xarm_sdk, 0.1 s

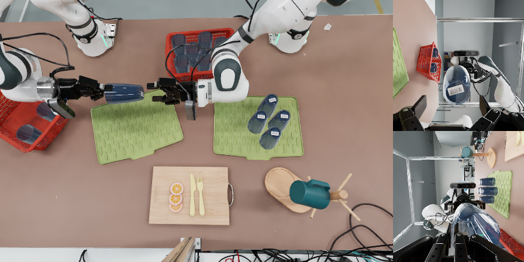R 461 -266 331, -1 100 -3, 0 -3 -100, 8. L 458 -133 294, 2 -100 0, 0 0 100, 90. Camera 891 64 1040, -35 -3 -93, 0 100 -3
right.set_servo_cartesian([461.4, -265.7, 331.1, -91.7, 0.2, 0.8])
right.set_gripper_position(76)
left.set_servo_cartesian([458.2, -133.4, 294.2, 90.0, 0.0, 0.9])
left.set_gripper_position(850)

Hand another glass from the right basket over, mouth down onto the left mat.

right.set_servo_cartesian([460.3, -264.6, 331.1, -91.8, 0.2, 1.0])
right.set_gripper_position(0)
left.set_servo_cartesian([457.5, -134.8, 296.2, 89.9, 0.1, 0.6])
